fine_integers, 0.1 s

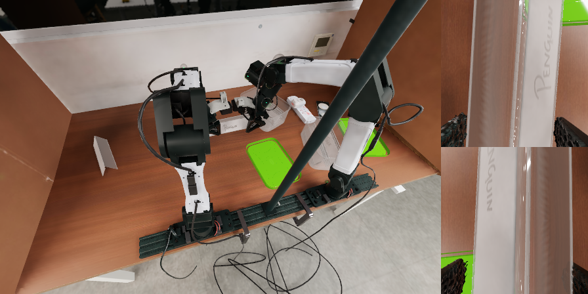R 310 -4 150, -1 44 -90, 100 -4 -3, 70. L 320 119 155, -1 -46 -89, -100 0 1, 61. Camera -168 234 667, 59 -16 -79, -26 -96 0
30965,-422,14976,-20066,-19155,-4355,7011,31995,11881,15462,19552,-19472,4689,6101

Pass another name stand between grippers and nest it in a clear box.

31427,-539,14990,-20299,-19107,-4509,6315,32021,11874,15465,19552,-19472,4689,5750
